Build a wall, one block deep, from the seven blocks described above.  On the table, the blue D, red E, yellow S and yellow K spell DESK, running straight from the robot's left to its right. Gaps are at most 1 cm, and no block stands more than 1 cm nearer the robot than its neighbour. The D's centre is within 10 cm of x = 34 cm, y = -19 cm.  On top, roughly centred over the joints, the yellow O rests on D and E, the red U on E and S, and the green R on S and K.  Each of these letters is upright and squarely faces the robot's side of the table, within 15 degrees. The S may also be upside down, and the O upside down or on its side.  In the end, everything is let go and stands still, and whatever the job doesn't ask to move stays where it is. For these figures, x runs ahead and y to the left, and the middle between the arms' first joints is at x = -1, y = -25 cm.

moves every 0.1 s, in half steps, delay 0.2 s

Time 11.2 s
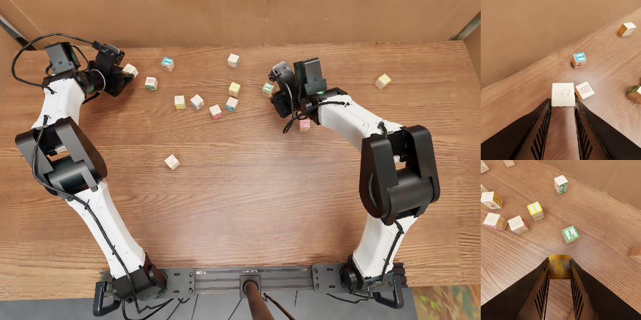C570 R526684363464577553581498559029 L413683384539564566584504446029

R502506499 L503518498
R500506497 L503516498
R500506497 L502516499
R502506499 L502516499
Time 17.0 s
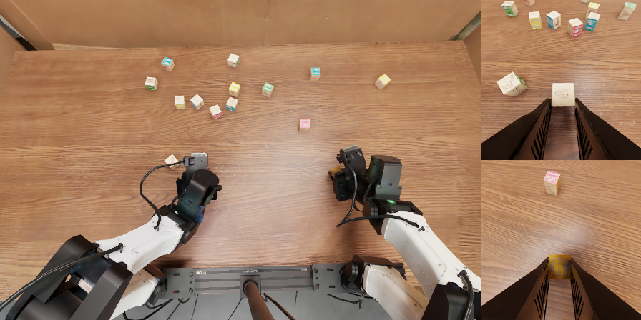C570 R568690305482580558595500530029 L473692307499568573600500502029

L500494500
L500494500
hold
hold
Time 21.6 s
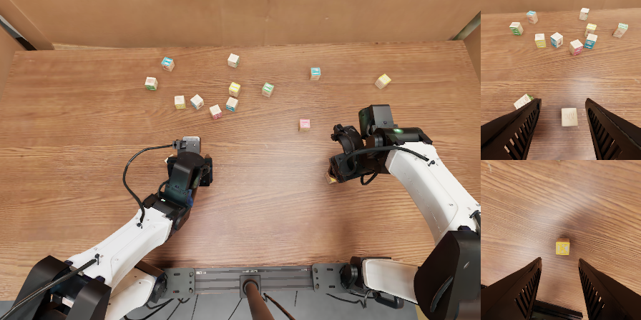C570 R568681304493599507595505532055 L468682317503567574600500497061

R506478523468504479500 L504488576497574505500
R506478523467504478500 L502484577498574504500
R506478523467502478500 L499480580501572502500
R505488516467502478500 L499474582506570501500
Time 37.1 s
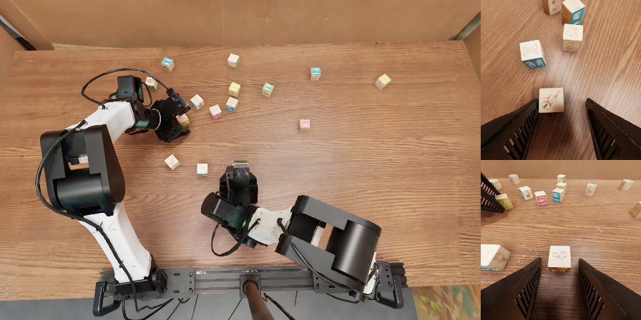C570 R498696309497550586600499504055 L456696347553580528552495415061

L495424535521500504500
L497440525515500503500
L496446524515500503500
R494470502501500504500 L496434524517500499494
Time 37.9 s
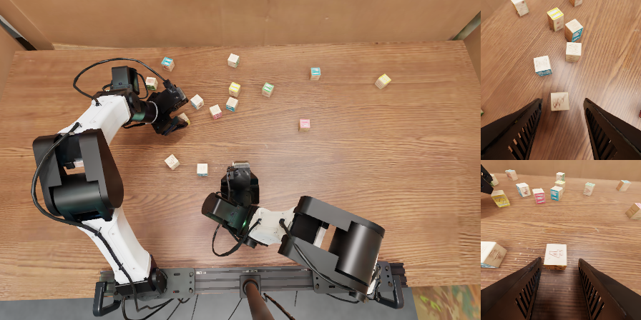C570 R500695309499552586600495504055 L456688349553578532552499415056

R475456510504498512500 L488450504523500471500
R481470505502498509500 L483460495527500463500
R481472505502498509500 L487474480524502456500
R487452510502494509500 L495496478520504461500
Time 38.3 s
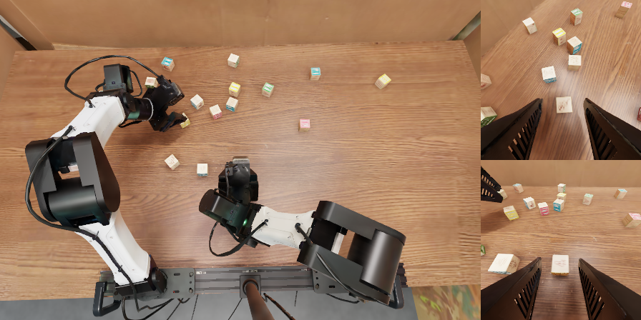C570 R498688309497550587600500504055 L456683351560570538552502415056

R493432513502490509500 L502514480515504468500
R510436523501476504500 L506528485508504478500
R535458531499462498500 L504542486499502486500
R555492533494450487500 L500540487494500489500
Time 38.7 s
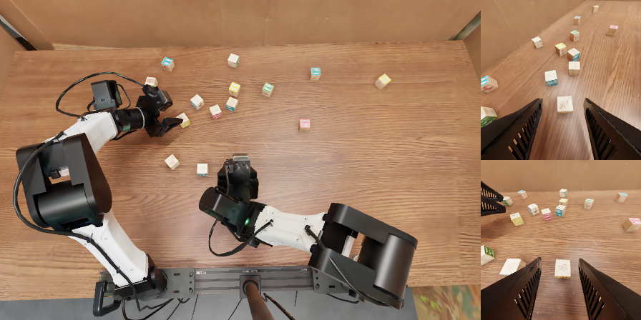C570 R497682311493548587600505506055 L454683350571554546552504415056

R552510527492438481500 L497528490494500492500
R541510523494430482500 L495516494496498495500
R533508520495426484500 L493512495
R525504516496422488500 L493514495
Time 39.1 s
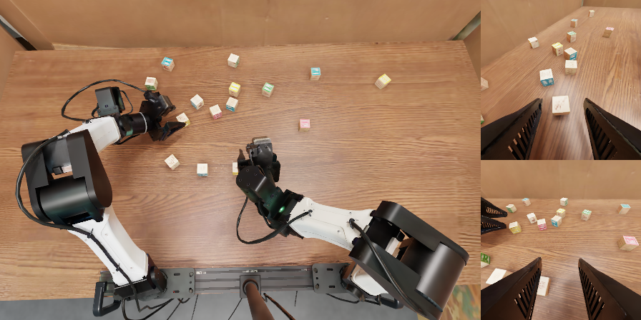C570 R507678318482547586598506517055 L455686349573551545551502414056

R521500514497420490500 L493514495
R519496511498418494500 L493514495
R517490509500416497500 L498510497
R513480513503416500500 L499506498
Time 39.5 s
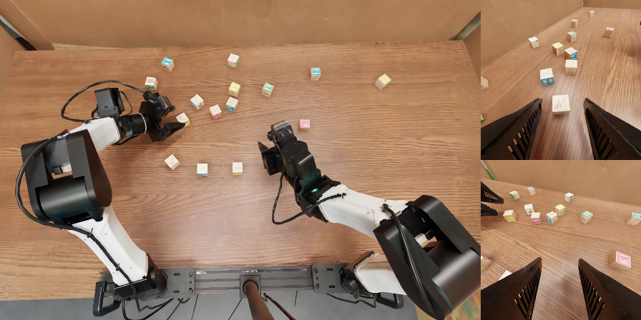C570 R521681327463554576590501544055 L454687348574550545552502414056

R509468524508416504500
R511470527511416504500
R516468530513418507500
R520456538519420508500
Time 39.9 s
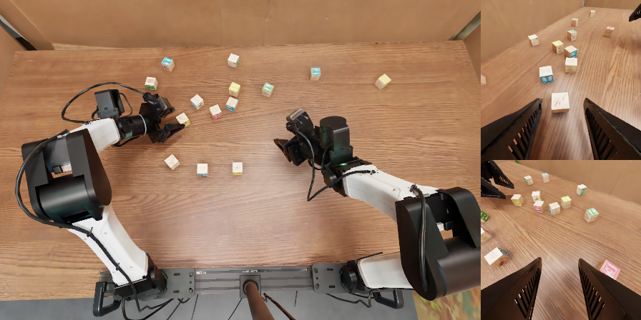C570 R531682332445560558573502568055 L454688348574550545552500415056

R524448547525422509500
R509448537529438510500
R514450540533440510500
R525456539525438509500
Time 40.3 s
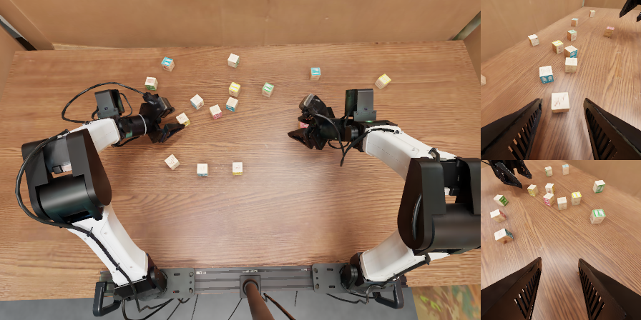C570 R539680338431563535550506587055 L454688348574550545552500415056

R523464538527452509500
R530472545533452510500
R533480532522446508500
R532506534523452510500
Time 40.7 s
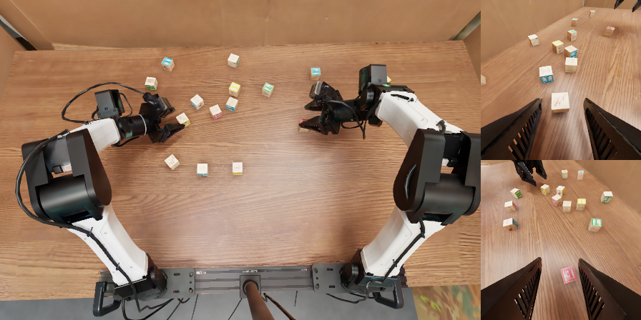C570 R545677343424562519528506596055 L454688348574550545552500415056

R525528531529462510500
R511534514522472511500
R502518512517482512500
R499514508514490512500
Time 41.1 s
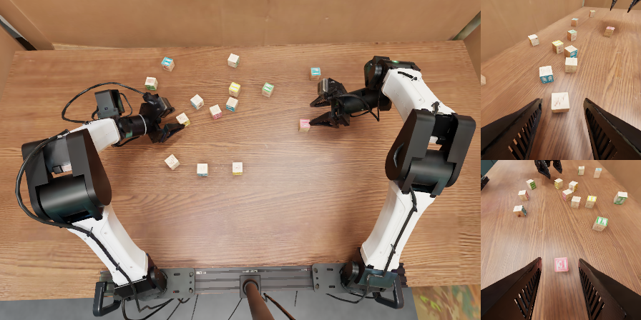C570 R551680346422562503508505600055 L454688348574550545552500415056

R499510506509496511500
R497512502504498512500
R494518499502498512500
R496520498502500512500
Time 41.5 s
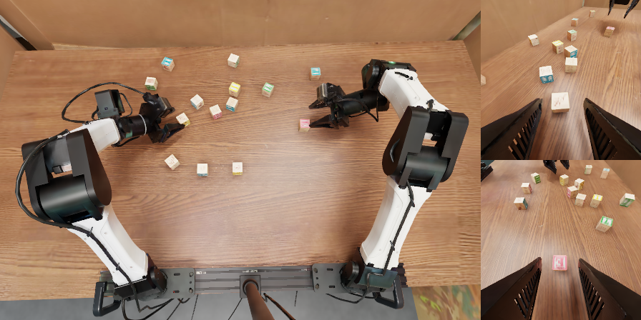C570 R551683346421562501501500600055 L454688348574550545552500415056

R495522497499500511500
R494522492496500511500
R494522492496500511500
R495518494497500512500
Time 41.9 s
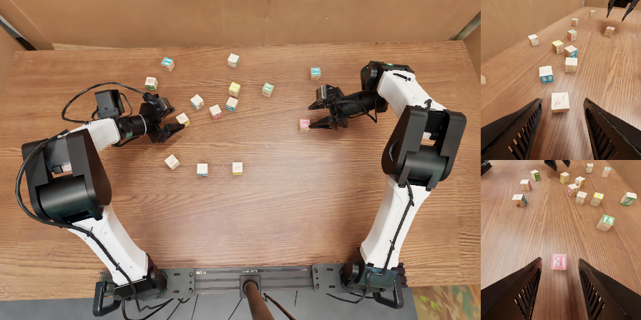C570 R551685346421562501501499600055 L454688348574550545552500415056

R495512494499502511500
R495510494499502511500
R495506494499502511500
R496500498499502511500
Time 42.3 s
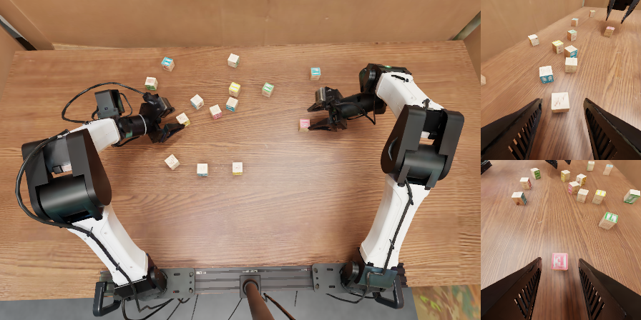C570 R551687345421561500500500600055 L454688348574550545552500415056

R496500498499502511500
R494500499499502511500
R493502498499500508500
R495502497
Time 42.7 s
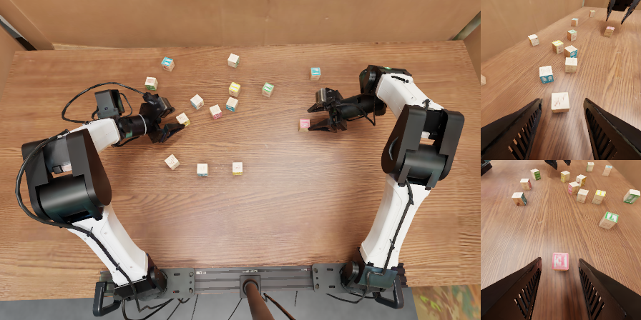C570 R551687345420560501501500600055 L454688348574550545552500415056

hold
hold
hold
hold
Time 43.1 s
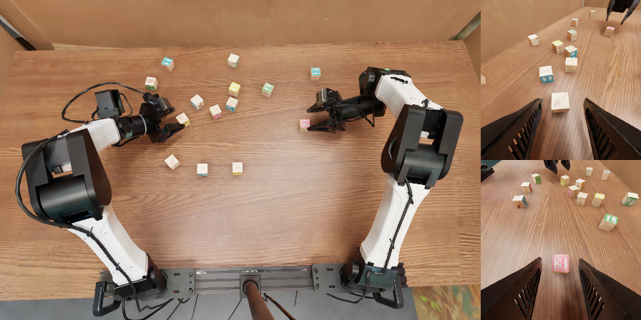C570 R551687345418558501501500600055 L454688348574550545552500415056

hold
L498514504500492500500
L497528510500484500500
L502544499490486497500
L503554490483490498500
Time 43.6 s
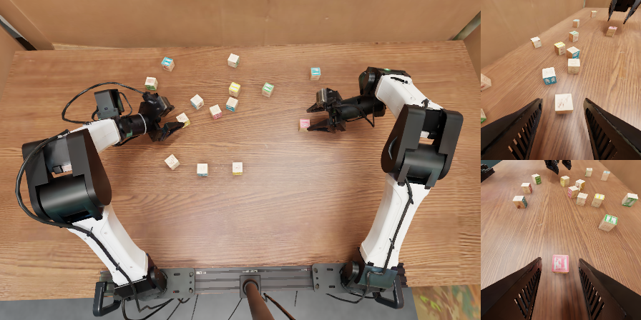C570 R550687345418557501501500600055 L454688350573549549553505416056

L504548492487494500500
L503538495493496501500
L505528493494496502500
L505524493494498502500
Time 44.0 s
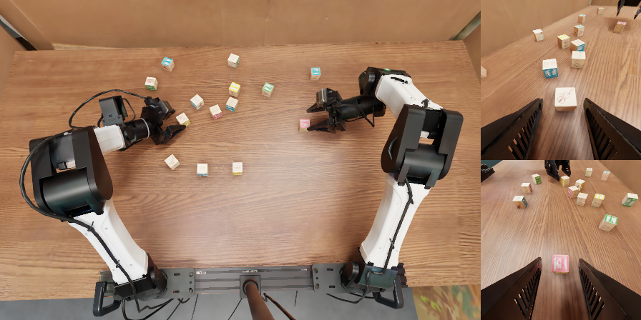C570 R550687345418557501501500600055 L453694350571549550557502418056

L505516493494498502500
L505512496
L505510496
L505508496
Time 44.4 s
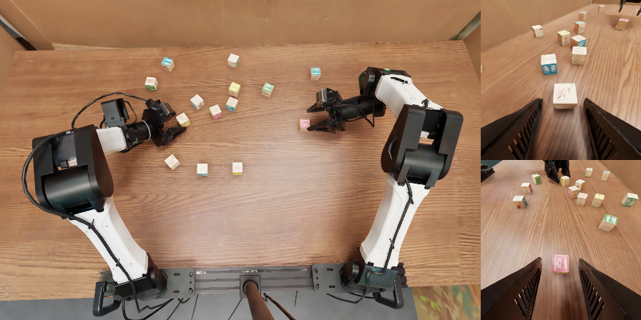C570 R550687345418557501501500600055 L453696349571549550558501418056

L505510496
L503508495
L502506496497498500464
L502502499500500500464
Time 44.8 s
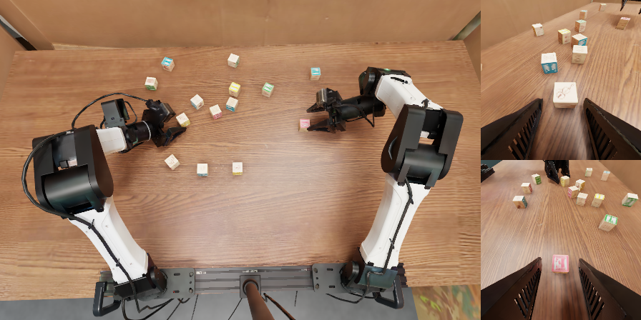C570 R550687345418557501501500600055 L453697349570550551558500419056

L503500500500500500484
L503500500500500500491
L503500500500500500491
L503500500500502500491
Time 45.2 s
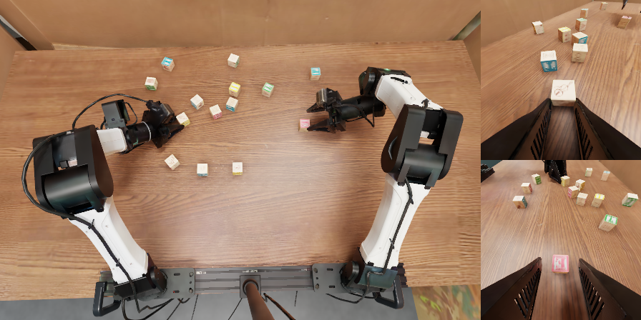C570 R550687345418557501501500600055 L453698349570551551559500419029

L499452508504502502490
L496404518508502501490
L495406522511500504490
L493412533521500507490
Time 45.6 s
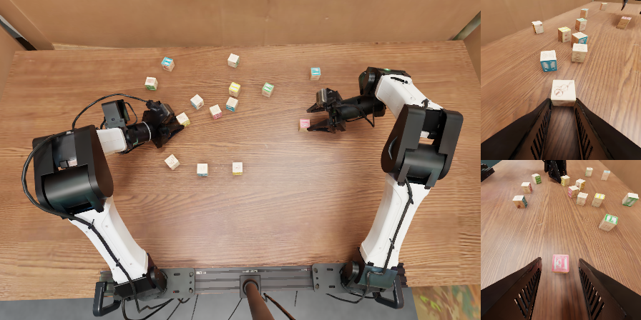C570 R550687345418557501501500600055 L453698349570551550559499419029

L495434529518500504490
L496452521512502503490
L496430518511502504490
L500404516511502507490
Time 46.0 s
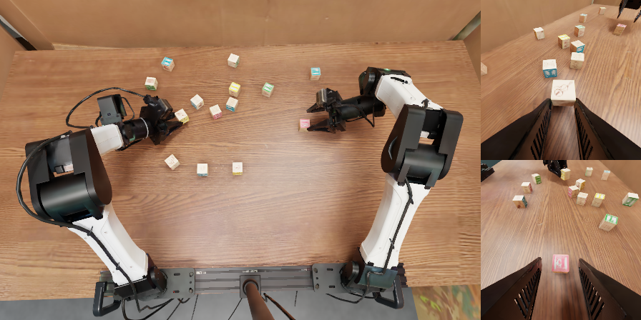C570 R550687345418557501501500600055 L453692349570552550559498419029

L511400507511506520490
L520412497508510532490
L527440486505514545490
L527458479504516550490
